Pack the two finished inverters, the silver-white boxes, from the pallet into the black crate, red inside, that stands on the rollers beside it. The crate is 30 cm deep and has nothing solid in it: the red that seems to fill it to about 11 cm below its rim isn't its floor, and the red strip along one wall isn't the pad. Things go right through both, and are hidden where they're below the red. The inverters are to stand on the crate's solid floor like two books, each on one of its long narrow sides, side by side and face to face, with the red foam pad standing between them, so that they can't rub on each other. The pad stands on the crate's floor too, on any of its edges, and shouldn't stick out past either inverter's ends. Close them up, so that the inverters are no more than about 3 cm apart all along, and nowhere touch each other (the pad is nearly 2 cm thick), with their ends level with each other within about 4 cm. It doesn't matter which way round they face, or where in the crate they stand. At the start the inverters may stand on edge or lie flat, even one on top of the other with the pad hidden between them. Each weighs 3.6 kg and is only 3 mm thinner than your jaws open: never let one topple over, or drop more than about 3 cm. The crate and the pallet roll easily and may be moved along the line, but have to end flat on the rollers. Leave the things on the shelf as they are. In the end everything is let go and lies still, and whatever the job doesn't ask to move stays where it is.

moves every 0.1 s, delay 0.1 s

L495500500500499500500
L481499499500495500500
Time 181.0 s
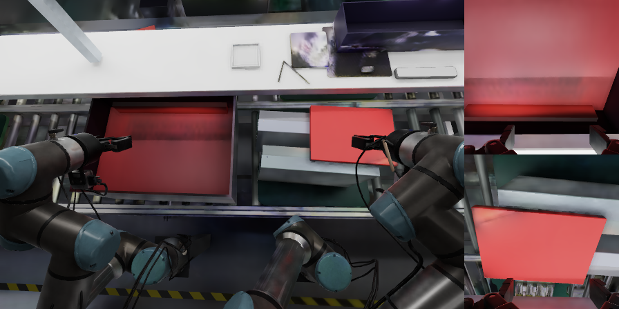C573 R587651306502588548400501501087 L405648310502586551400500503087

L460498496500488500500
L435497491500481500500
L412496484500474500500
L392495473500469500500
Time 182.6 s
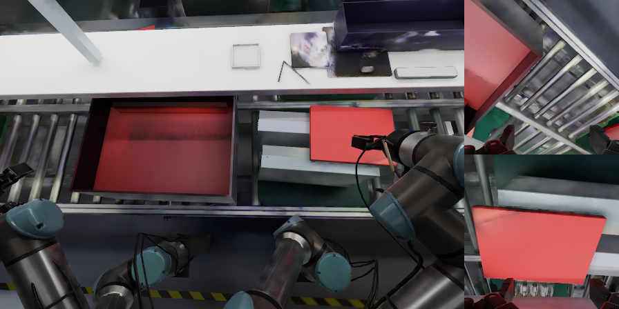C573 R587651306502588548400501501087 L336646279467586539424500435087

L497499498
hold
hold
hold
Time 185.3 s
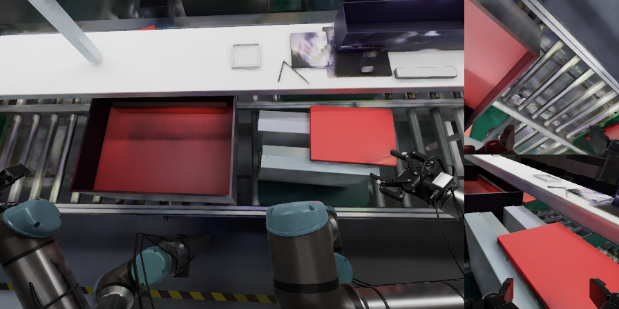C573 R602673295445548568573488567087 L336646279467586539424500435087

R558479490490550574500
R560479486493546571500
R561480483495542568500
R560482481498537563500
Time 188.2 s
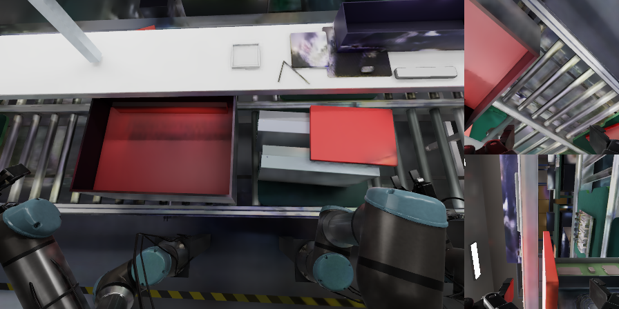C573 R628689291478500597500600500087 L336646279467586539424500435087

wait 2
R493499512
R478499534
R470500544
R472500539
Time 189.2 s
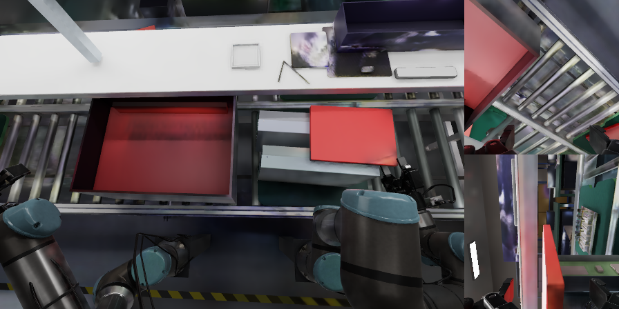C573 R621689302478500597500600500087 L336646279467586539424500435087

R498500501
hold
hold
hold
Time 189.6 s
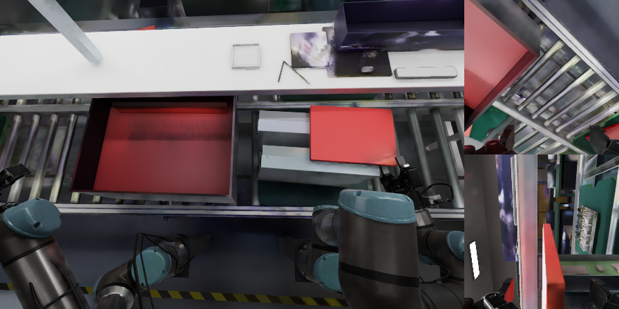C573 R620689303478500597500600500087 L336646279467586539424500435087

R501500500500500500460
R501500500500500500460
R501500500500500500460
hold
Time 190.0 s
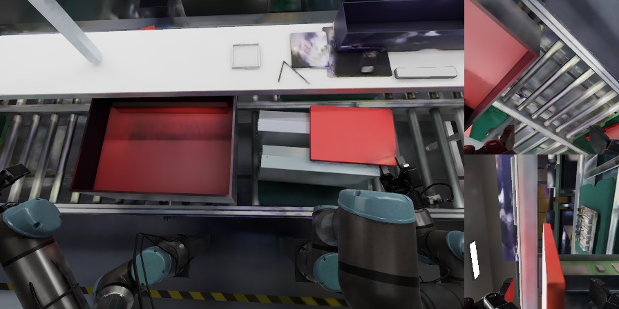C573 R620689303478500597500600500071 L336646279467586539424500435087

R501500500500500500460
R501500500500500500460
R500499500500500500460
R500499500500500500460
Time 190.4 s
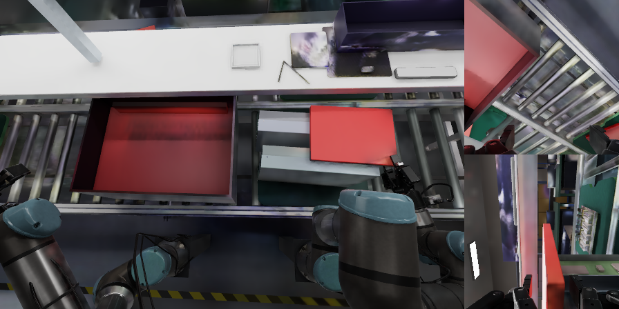C573 R620689303478500597500600500040 L336646279467586539424500435087

R500500500500500500468
R500500500500500500483
R500500500500500500485
R500500500500500500486
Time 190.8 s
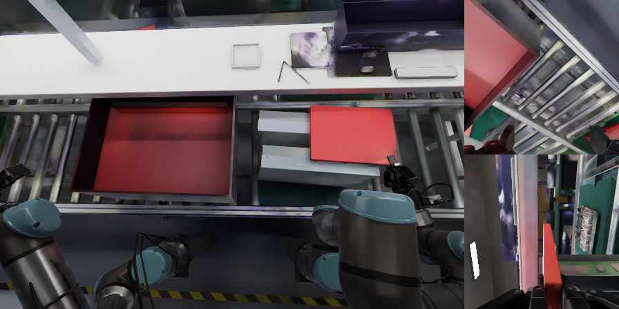C573 R620689303478500597500600500015 L336646279467586539424500435087

R500500500500500500486
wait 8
R499497500500499500490
R495490501498496500490
R490478502496492499490
R482464504492486499490
R472450505488482498490
R461437505484478497490
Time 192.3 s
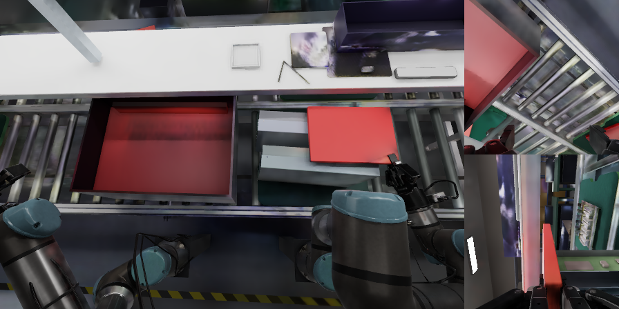C573 R618685303472503596500600497015 L336646279467586539424500435087

R449426503479476495490
R438418500476476494490
R427413496472477492490
R418412491470480490490
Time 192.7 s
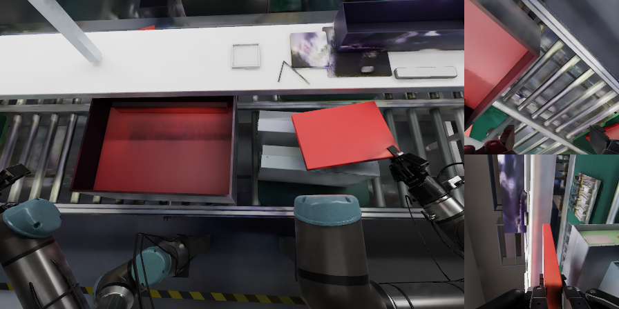C573 R606665304452521585507598479015 L336646279467586539424500435087

R411415485469484488490
R409421480470488486490
R411429475473492486490
R419439474477495486490
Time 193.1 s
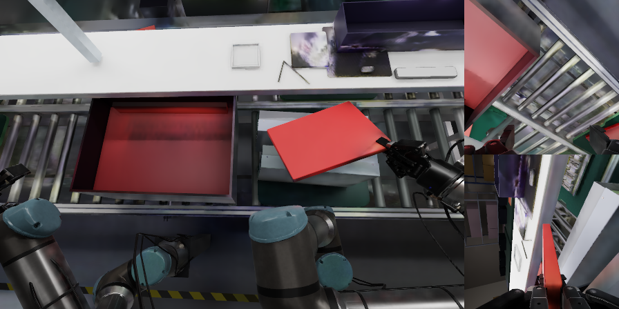C573 R588647302445543571518590460015 L336646279467586539424500435087

R431451475481498488490
R448465480486499490490
R466478486491500493490
R480488491495500496490
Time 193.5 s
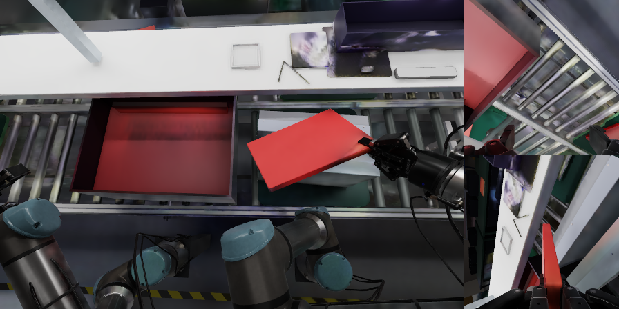C573 R571635297448560561528579446014 L336646279467586539424500435087

R490494495498500498490
R495497497
R497498499
R499499499
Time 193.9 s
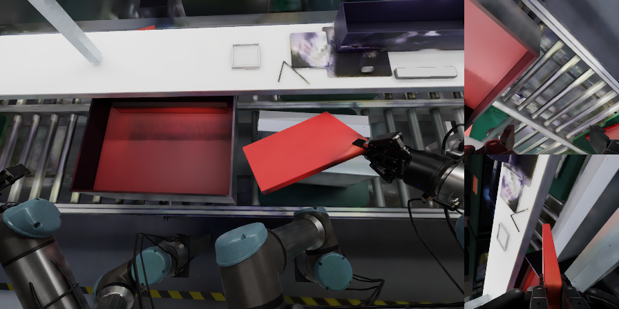C573 R567633295449563559530577444014 L336646279467586539424500435087

hold
hold
hold
hold
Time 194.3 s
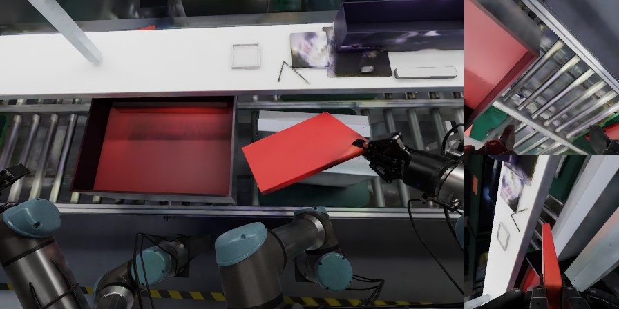C573 R567632295450563559530577444015 L336646279467586539424500435087

hold
R499500501498500501490
R498499501497499501490
R496497502494499502490
R494496502492499503490
R493495503490498504490
R491494505488498505490
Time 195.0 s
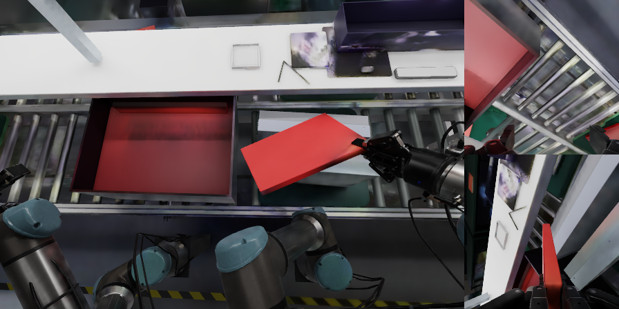C573 R566632295448564556529575441015 L336646279467586539424500435087

R490493507486498505490
R488492509484498505490
R486492511483498505490
R484492514481499504490
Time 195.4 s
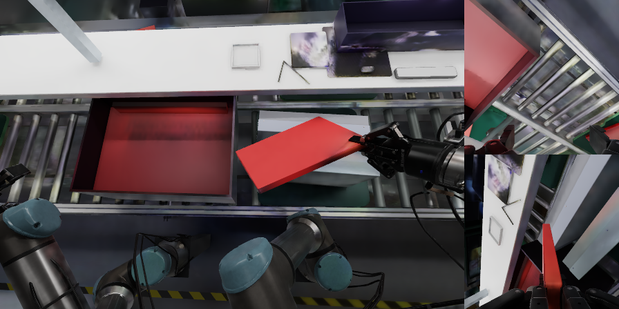C573 R563630297444568547527568432015 L336646279467586539424500435087

R481492518480499504490
R478492521479500503490
R474492525479500502490
R470493529479501500490
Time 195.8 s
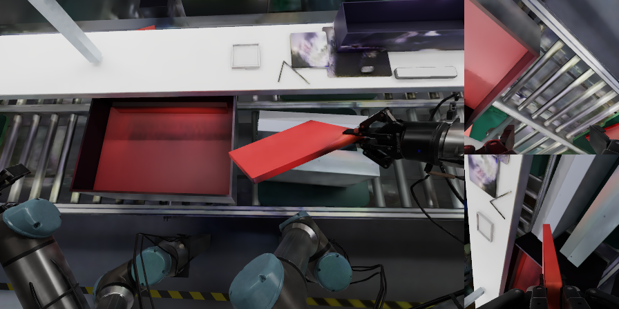C573 R559628301441573534525557422015 L336646279467586539424500435087

R466493532479502499490
R460494535479503498490
R454495538479503497490
R448496539480504496490
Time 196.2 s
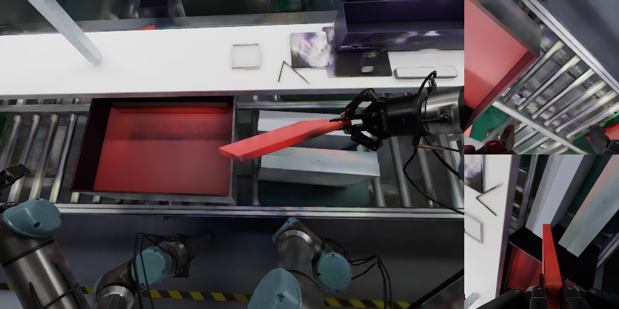C573 R551626309442578522524542412015 L336646279467586539424500435087

R441497540481505495490
R435498540483505495490
R428499539484506494490
R422500537486506494490
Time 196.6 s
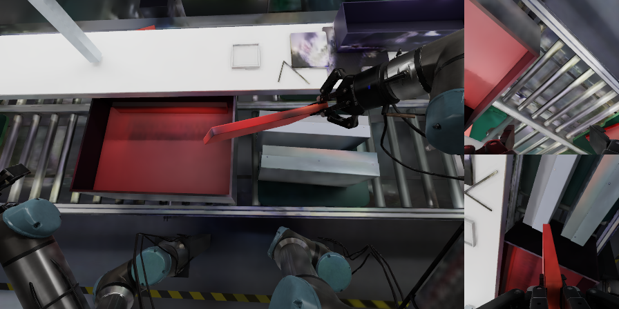C573 R539625317445583512522528407015 L336646279467586539424500435087

R417502534487507494490
R412503530489507494490
R409503526490508494490
R407504521491508495490
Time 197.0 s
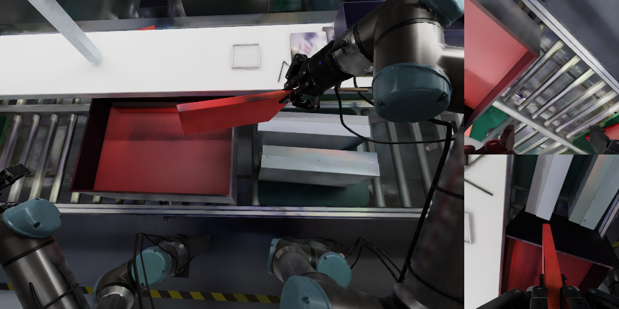C573 R517626327450587505517515403015 L336646279467586539424500435087

R407504516492508495490
R409504511493507496490
R413505506494507497490
R418505502495506497490
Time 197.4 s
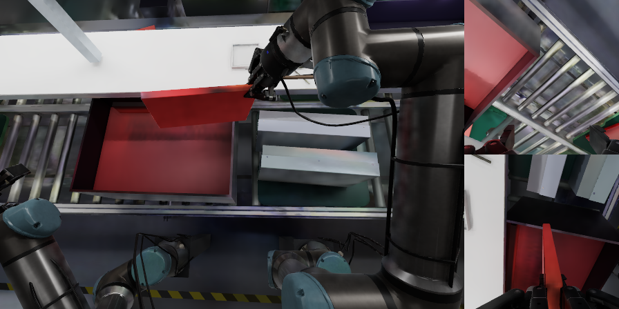C573 R496627331454589502512508401015 L336646279467586539424500435087

R425505499496506498490
R433504497496505498490
R442504496497504499490
R453503496498504499490
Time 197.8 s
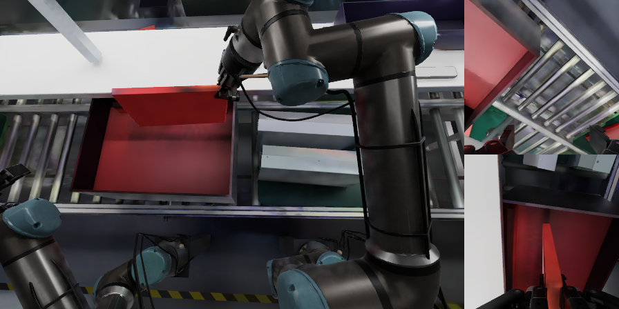C573 R479628331456590501507505400015 L336646279467586539424500435087

R466503497498503499490
R478502498
R487501499
R493501499
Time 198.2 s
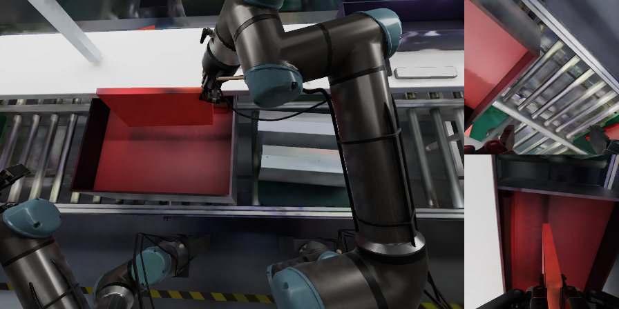C573 R471628330456590501505503400015 L336646279467586539424500435087

R496501500
R498501500
hold
hold
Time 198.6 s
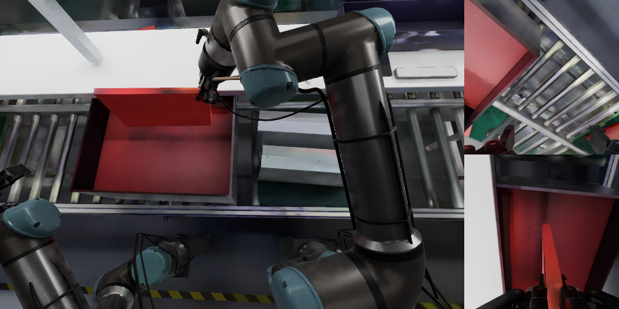C573 R470628330456590501504503400015 L336646279467586539424500435087

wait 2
R499505501
R492521503
R482544505499500498490
R471572505499501496490
R461600501498502495490
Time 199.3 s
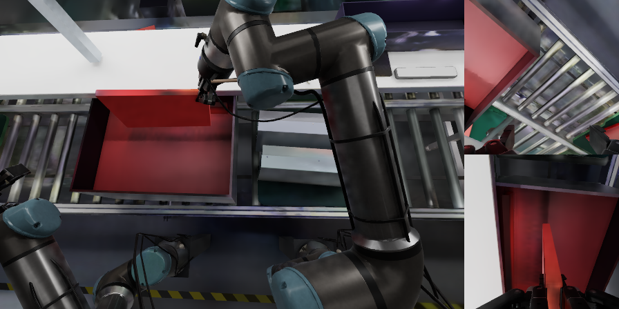C573 R467634331457590501504503400015 L336646279467586539424500435087

R454625494498503494490
R463604492498502495490
R462615482498503494490
R463623471499503494490
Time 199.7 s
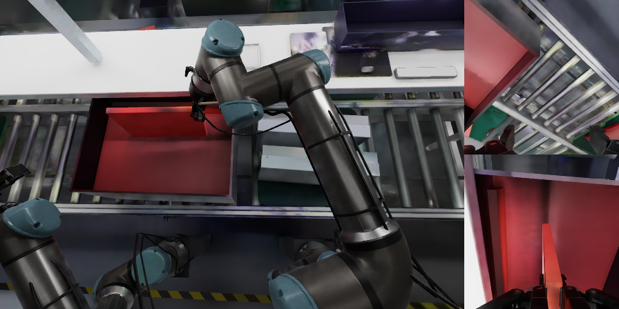C573 R459658331461592500503501400015 L336646279467586539424500435087

R471599474499502495490
R473607464499502495490
R477608456499502495490
R481608450500503495490
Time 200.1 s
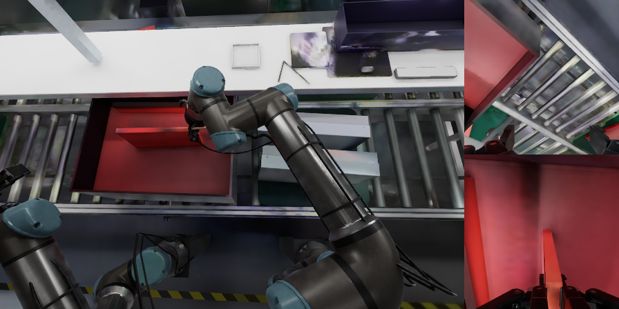C573 R451684325465594500501500400015 L336646279467586539424500435087

R485599450500503495490
R491577458500502496490
R495552470
R498530482
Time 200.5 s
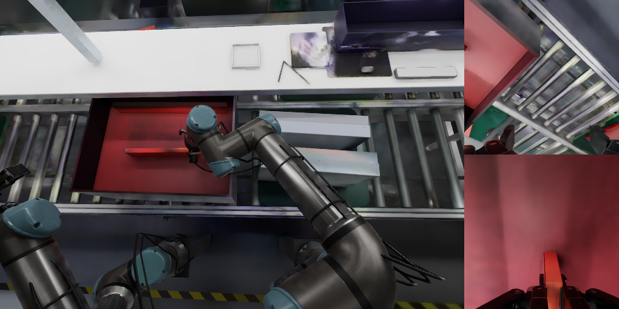C573 R446709313469595500499500400015 L336646279467586539424500435087

R499516490
R500508495
R500504497
R500503498
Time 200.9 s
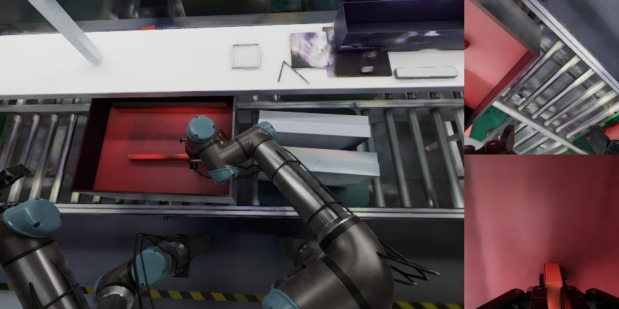C573 R446712311469595500499500400015 L336646279467586539424500435087

hold
hold
hold
hold
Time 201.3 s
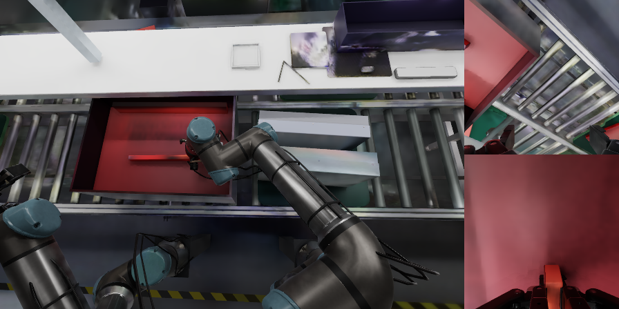C573 R446713311470595500498500400015 L336646279467586539424500435087

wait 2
R500500501
R500502501
R500503501
R500503501
R500504500
R500504500
R500505500
R500505500
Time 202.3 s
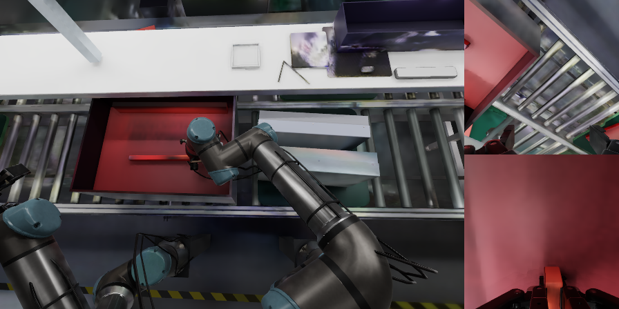C573 R446714311469595500498500400015 L336646279467586539424500435087

R500504500
R501504500
R501504500
R501504500
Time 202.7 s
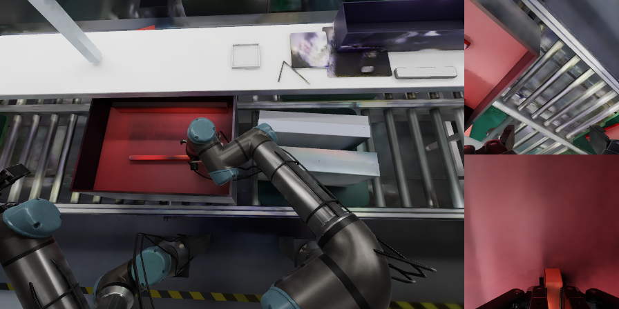C573 R446715311469595500498500400015 L336646279467586539424500435087

R501505500
R500505500
R500504500
R500503500
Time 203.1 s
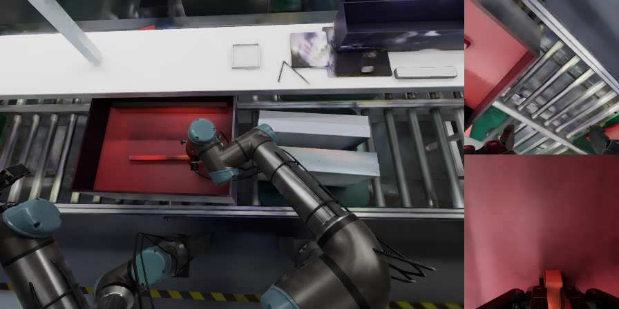C573 R446715311469595501499500400015 L336646279467586539424500435087

R501503499
R501503499
R501503499
R501503499
R501503499
R501503499
R501503499
R501503499
R501503499
R501503499
R501502499
R501502499499500500521
R501503499499500500521
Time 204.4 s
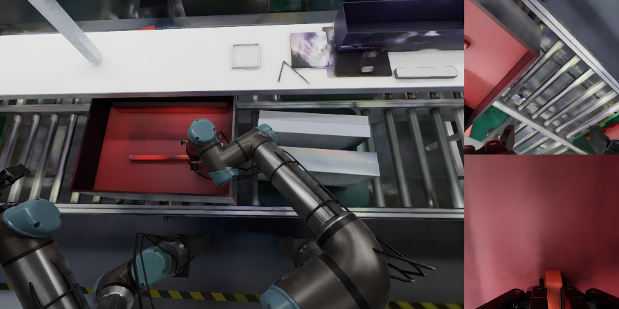C573 R446715311469595501499500400015 L336646279467586539424500435087

R501503499499500500521
R501503499500500500521
R501501500500500500510
hold
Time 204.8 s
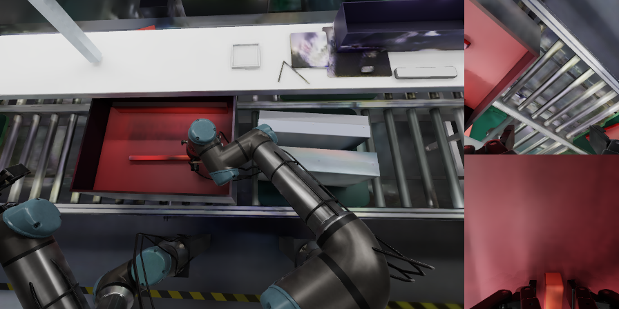C573 R446716311469595500499500400035 L336646279467586539424500435087

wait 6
R499495500
R499491500
R499485500
R499480500
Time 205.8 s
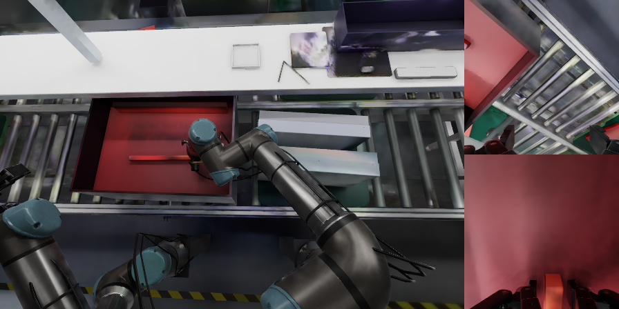C573 R446716311469595500499500400035 L336646279467586539424500435087

R499478500
R499476499
R499475499
R499479499
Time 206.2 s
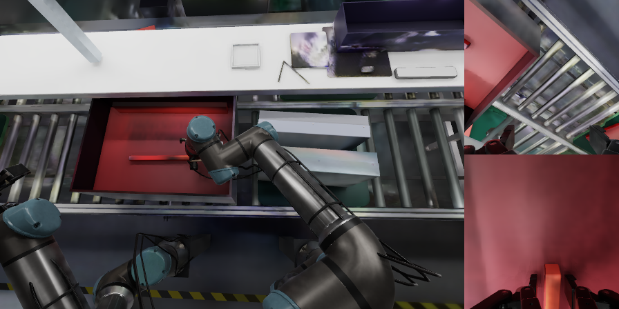C573 R446711311469595500498500400035 L336646279467586539424500435087

R500484500
R500490500
R500494500
R499497500
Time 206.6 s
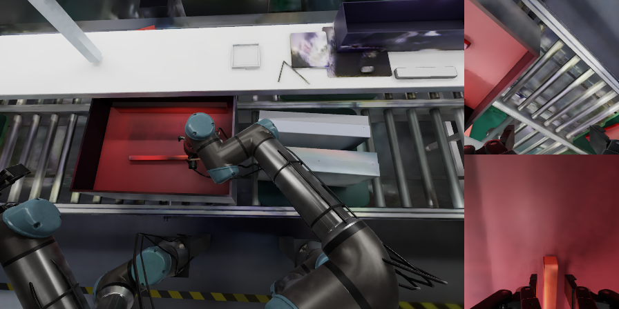C573 R446707311469595500498500400035 L336646279467586539424500435087

R499498500
hold
hold
hold
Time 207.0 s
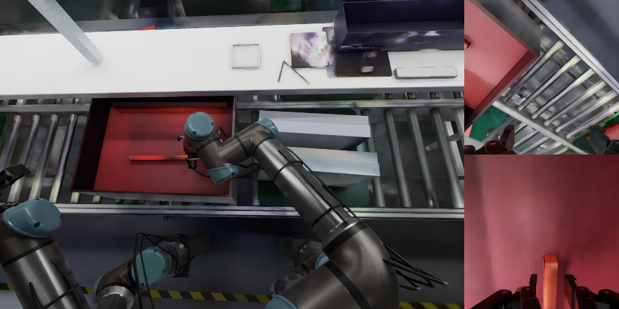C573 R446706311469595500499500400035 L336646279467586539424500435087

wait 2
R508493503
R529475511
R557450519
R584427523
R601413520499501501500
R583429513
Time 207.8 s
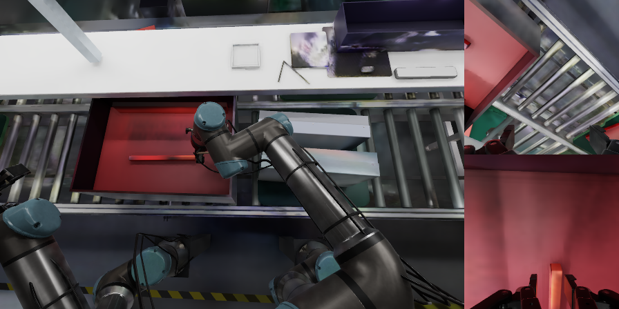C573 R460694315469595500499500400035 L336646279467586539424500435087

R579434505
R562449500500500502500
R543464498
R527477498
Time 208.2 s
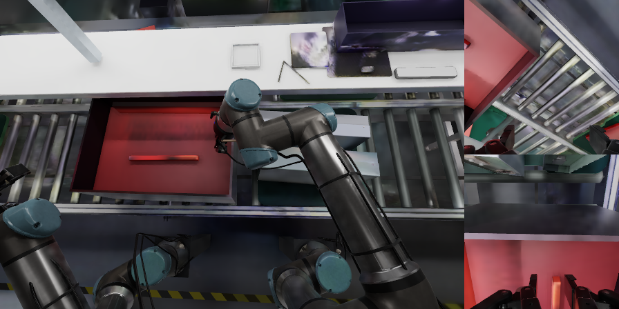C573 R478678316468595500498499400035 L336646279467586539424500435087

R515488499
R507494500
R504497500
R502499500
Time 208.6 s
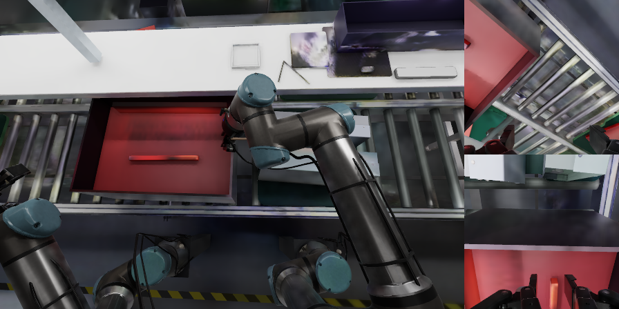C573 R481675316468595500498499400035 L336646279467586539424500435087

hold
hold
hold
hold
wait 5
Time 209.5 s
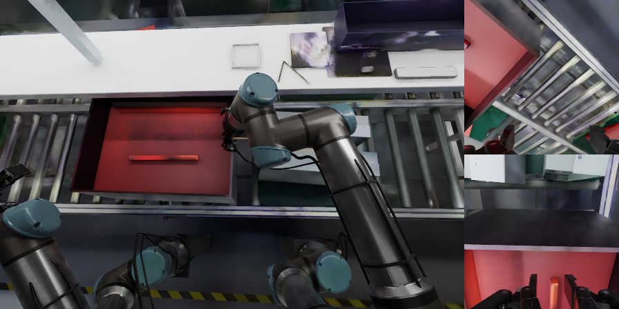C573 R482675316467595500498500400035 L336646279467586539424500435087

R505500501
R519500504
R540500507
R565500509499501501500
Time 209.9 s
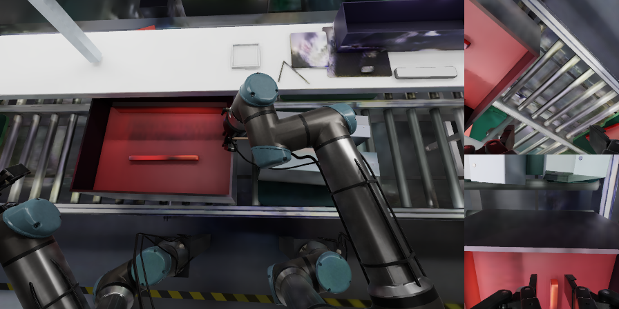C573 R484676316468595500498499400035 L336646279467586539424500435087

R589500508499501503500
R608500504499501504500
R621501497500501506500
R626502488502502507500
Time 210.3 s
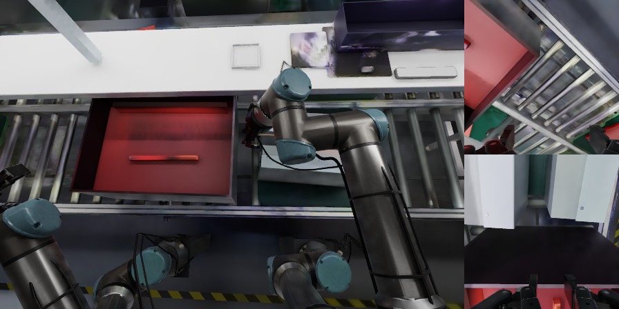C573 R502676318466594499498498400035 L336646279467586539424500435087

R625503479503502508500
R619505471505503509500
R609505465506503510500
R595506462508503510500
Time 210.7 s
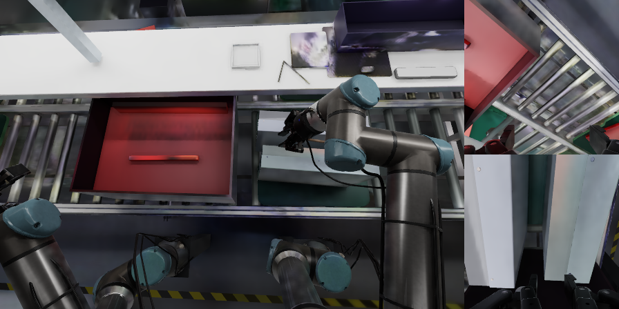C573 R533677314460592502496500400035 L336646279467586539424500435087

R580506462508504509500
R565506465509504508500
R550505471508504506500
R535504478506503505500
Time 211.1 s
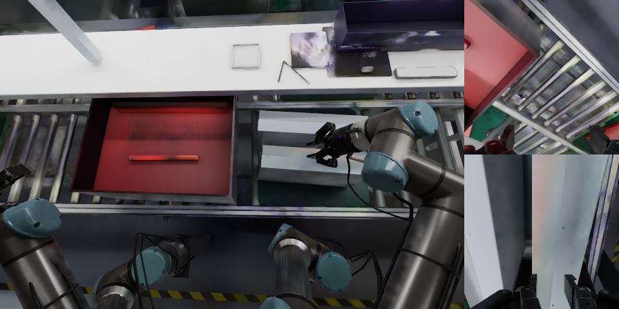C573 R555679304453588509493507400035 L336646279467586539424500435087

R521502486504502503500
R512501492503501502500
R506500496
R503499498
